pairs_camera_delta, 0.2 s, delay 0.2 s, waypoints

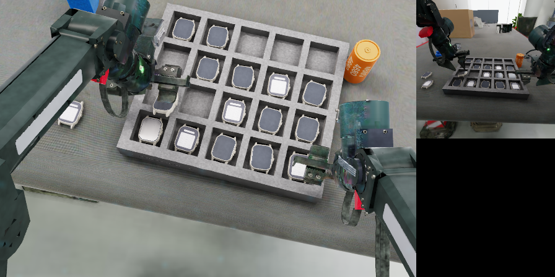R 220 58 782, 8 7 99, -97 -24 9, 52. L -90 -80 806, 27 19 94, -94 -15 30, 52. Camera 803, 0 -35 -94

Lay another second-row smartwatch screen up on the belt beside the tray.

R: position x=+1 y=+0 z=+6 rotation rx=-0.2 ry=+0.4 rz=-0.2 grip=-1 | L: position x=+6 y=+5 z=+6 rotation rx=-0.1 ry=+0.2 rz=-0.3 grip=+2
